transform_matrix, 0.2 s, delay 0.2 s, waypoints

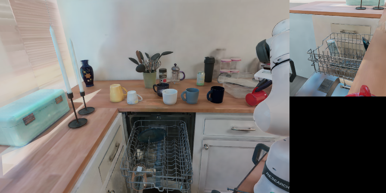R 265 -467 105, 31 81 -51, 93 -38 -4, 5. Camera -39 591 473, 75 -54 -39, -61 -79 -6
matrix: 0.219 0.926 0.307 0.265 0.459 -0.375 0.805 -0.467 0.861 -0.036 -0.508 0.105; gripper: 0.005

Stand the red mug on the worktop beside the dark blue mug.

matrix: 0.306 0.933 0.188 0.298 0.792 -0.359 0.494 -0.428 0.528 -0.002 -0.849 0.137; gripper: 0.000
